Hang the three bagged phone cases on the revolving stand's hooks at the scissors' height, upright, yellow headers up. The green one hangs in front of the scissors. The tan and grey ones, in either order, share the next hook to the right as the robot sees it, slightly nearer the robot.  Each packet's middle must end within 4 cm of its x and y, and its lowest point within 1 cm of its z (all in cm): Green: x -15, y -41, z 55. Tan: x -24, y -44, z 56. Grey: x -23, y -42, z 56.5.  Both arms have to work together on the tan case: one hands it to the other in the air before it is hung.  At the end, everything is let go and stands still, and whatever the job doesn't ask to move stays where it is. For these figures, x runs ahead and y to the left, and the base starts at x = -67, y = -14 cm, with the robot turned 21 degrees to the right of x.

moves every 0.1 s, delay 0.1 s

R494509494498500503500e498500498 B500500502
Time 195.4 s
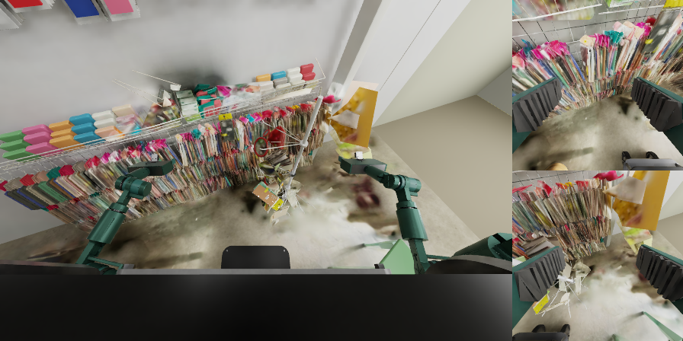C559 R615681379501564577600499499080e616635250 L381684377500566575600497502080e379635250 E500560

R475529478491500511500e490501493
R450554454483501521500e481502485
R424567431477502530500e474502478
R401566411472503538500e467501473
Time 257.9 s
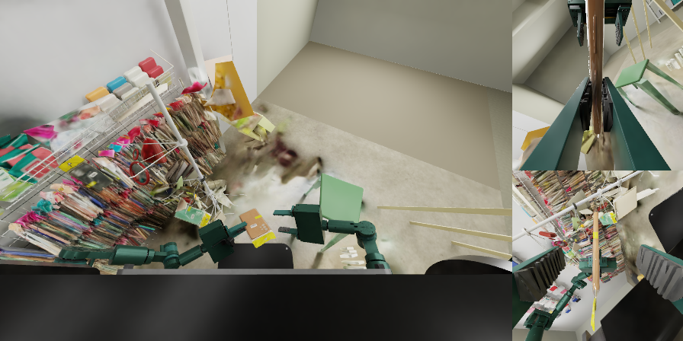C559 R526678298412544519527579445080e591629216 L495684295587504549527579445011e379634259 E500560

hold
hold
R495496498500500500485 L506495500
R489491496500499500485 L513488501
R487489495500499500478e512501494 L515486501
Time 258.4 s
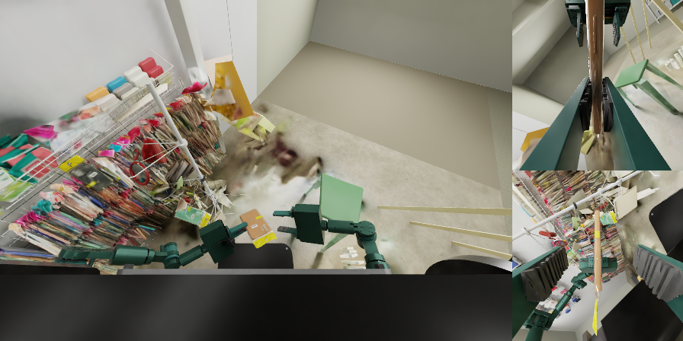C559 R525676297412544519528579445070e591629215 L497683295587504548527579445011e379634259 E500560

R487489495500500500484e518502493 L514486501
R488490494501500500477 L515485501
R488489496501500500482 L515487501
R492494498500500500460e509502499 L508493501
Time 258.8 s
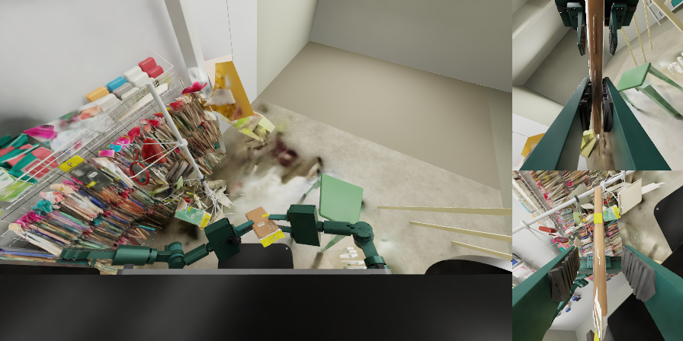C559 R519671295412544518528579445043e594629213 L503676295587504549527579445011e380634259 E500560

R498499499500500500461e513504501 L502498500
R500501499500499499471
R500501500500500499482
R500501500500500500490
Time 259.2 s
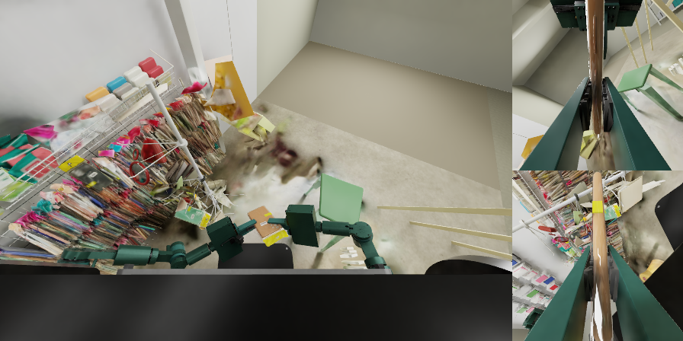C559 R518670294412544518528578444011e596629212 L505675295587503549527579445011e381634259 E500560

R500501500500499500490
R500500500501500500490
L500501500499500500534
L500501500499500500534
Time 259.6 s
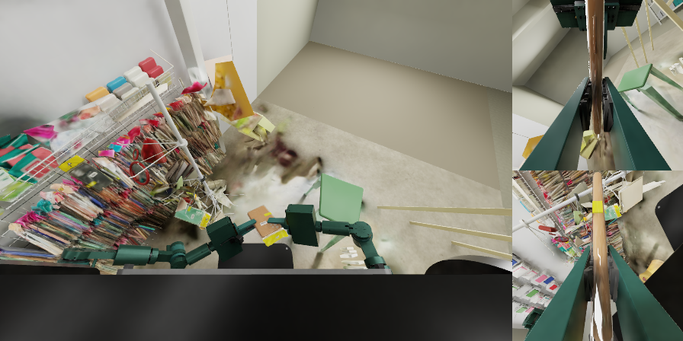C559 R518670295412544518528579445011e596629213 L505675295587503549527579446014e380634259 E500560

L500500500500500500527
L500500500500500500515
hold
hold
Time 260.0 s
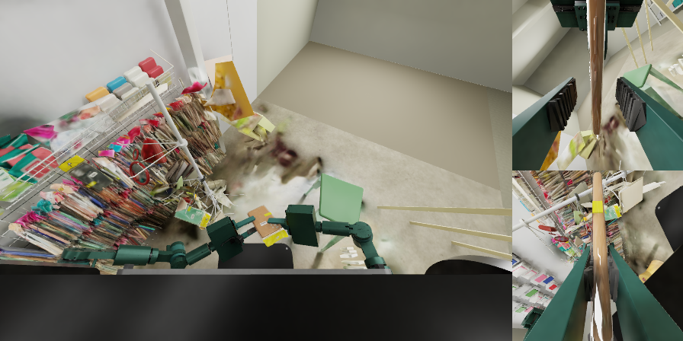C559 R518670295412544518528579445011e596629212 L505675295587503549527579445044e380634259 E500560

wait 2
R508494504 L493495496500500500508
R515488508 L486488493500500500508
R517487509e527509510 L482487492500500501512
R516486508e531509511 L483487492500500500508
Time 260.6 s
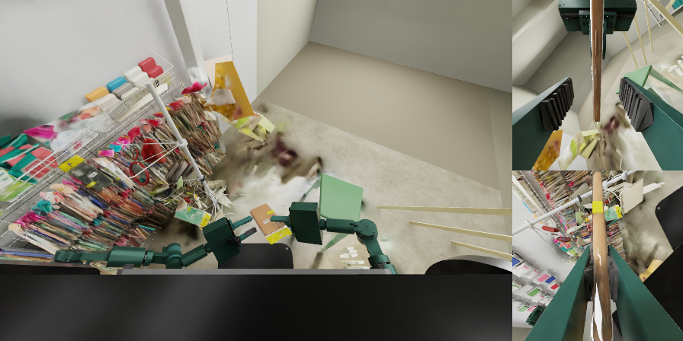C559 R521667296412544519527579445011e598630214 L502671293587503548528579445054e376633258 E500560

R510493504 L490494496
R503500501 L497500499
hold
hold
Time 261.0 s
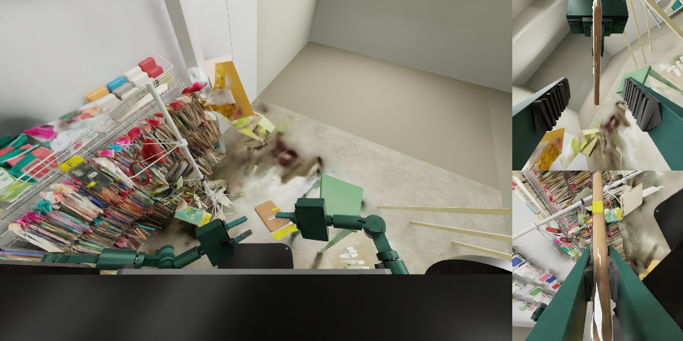C559 R525664298412544519528579445011e606632216 L498668292587503548528579445060e371632255 E500560

hold
L497511506500498504500e500501495
L487541518500494514500e502503483
L469576527498491525500e503504470
L449601520494490531500e505503460
L435608503489491532500e506501457
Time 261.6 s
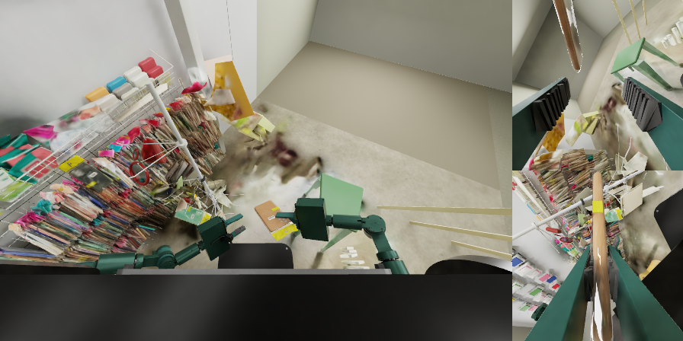C559 R525664298412544519528579445011e605632216 L488691300578527557511583446060e372633248 E500560

L435594486487493527500e505500462
L457557482490496516500e503499476
L483522490496499506500e501500491
L497504498
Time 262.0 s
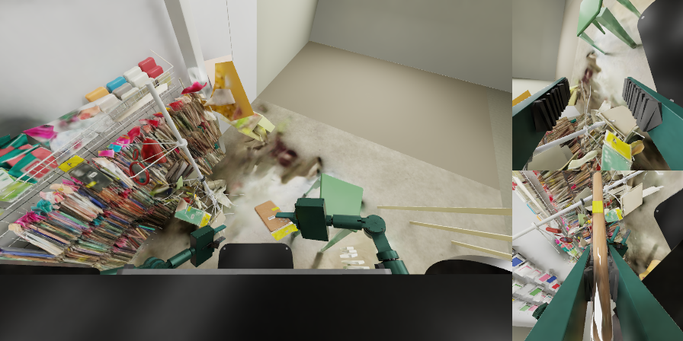C559 R525664298412544519528579445011e605632216 L466724296559559555489574433060e373632234 E500560

hold
hold
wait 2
L483511509500498503500e498500502
L439534530499493512500e494500506
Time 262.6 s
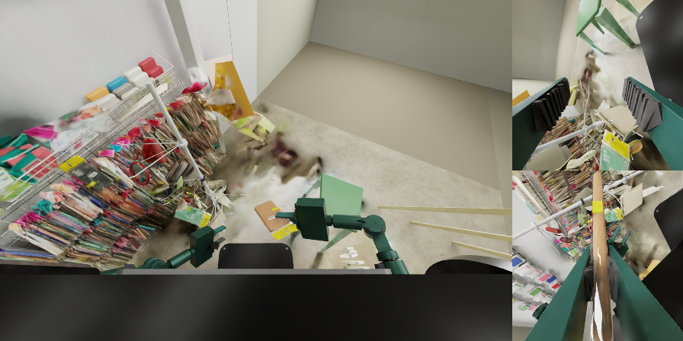C559 R525664298412544519528579445011e605632216 L465725296558559556489574433060e373632234 E500560

L391553546498488521500e489499509
L365555546497485524500e487498511
L372543533496486522500e489498510
L415525516496491514500e492499506
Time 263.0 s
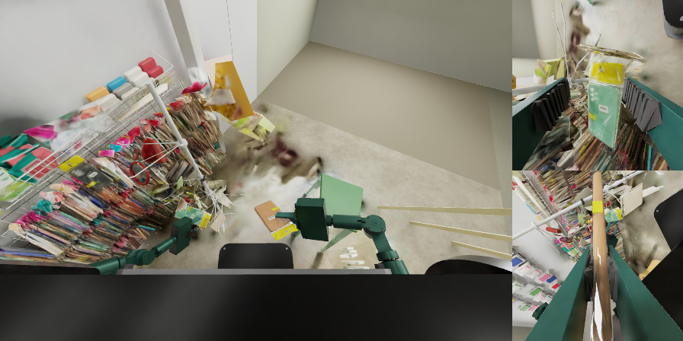C559 R525664298412544519528579445011e605632216 L418745313528574561480567428060e370632237 E500560

L468509505498496505500e497500502
L496501501
hold
hold
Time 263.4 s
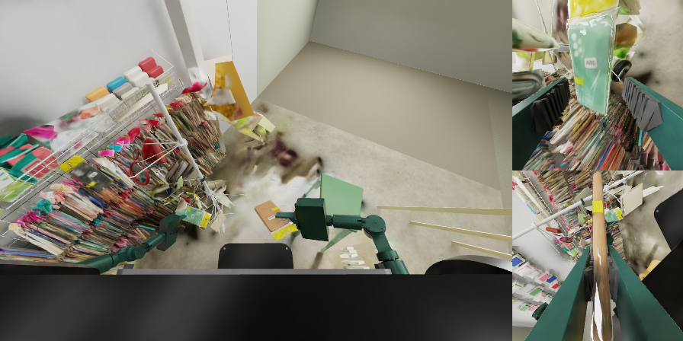C559 R525664298412544519528579445011e605632216 L402749316517578560479563425060e368632240 E500560

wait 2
L501509507
L503518513
L504520515500500500506
L505518518501500500506
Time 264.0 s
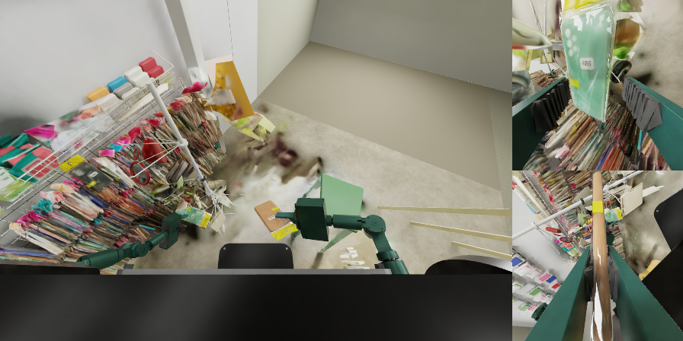C559 R525664298412544519528579445011e605632216 L403754319517578560481562424061e372633247 E500560

L506518518501501500506
L505519516
L504509510500500500487
L509498507501502500486
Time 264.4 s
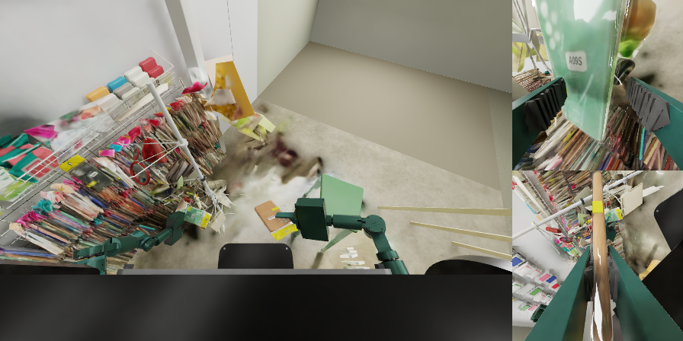C559 R525664298412544519528579445011e605632216 L405762325517578561481563425065e388635260 E500560

L499498501500499500478
L498498500500500500484
L498496499500500500478
L499496499499500500481
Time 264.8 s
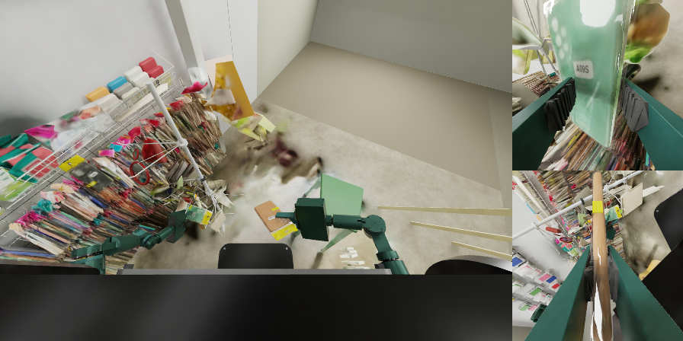C559 R525664298412544519528579445011e605632216 L406760327518577562482564425045e386635260 E500560

L497495499499500500470
L498493499500500501473
L498490499500500501462
L498488499499499500466
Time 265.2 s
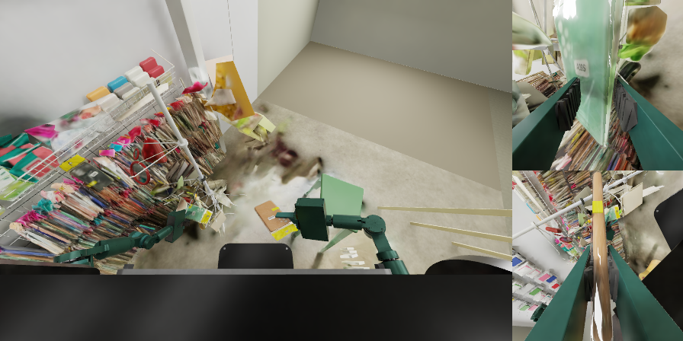C559 R525664298412544519528579445011e605632216 L406757326518577561481564426034e378634256 E500560

L499485500500499499469
L499483499500500500472
L498479497500500500477
L497477493499499499481
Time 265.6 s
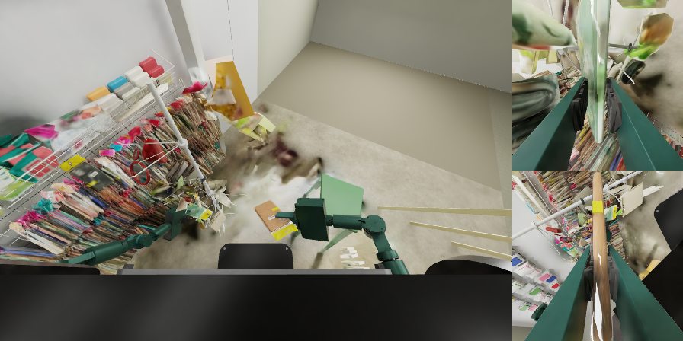C559 R525664298412544519528579445011e605632216 L406748328518576562480565427017e371633247 E500560

L495480482498499499486
L492482474499498499490
L495489479500499499490
L495497486499499500490
